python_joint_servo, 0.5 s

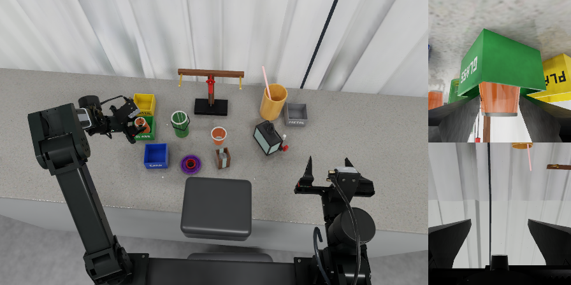R joints -1 2 2 -2 1 0, 246 -259 302, 100 -5 -8, 5 100 -4, 84. L joints 19 142 88 -18 45 69, 487 292 59, 43 -61 -67, 82 57 1, 45. Camera -17 17 920, 45 1 -89, 2 -100 0
right.servo_j([-0.010, 0.034, 0.031, -0.032, 0.025, -0.005])
right.gripper.move(0.084)
left.servo_j([0.331, 2.475, 1.531, -0.320, 0.790, 1.198])
left.gripper.move(0.045)

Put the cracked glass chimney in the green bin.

left.servo_j([0.337, 2.478, 1.541, -0.335, 0.841, 1.201])
left.gripper.move(0.034)
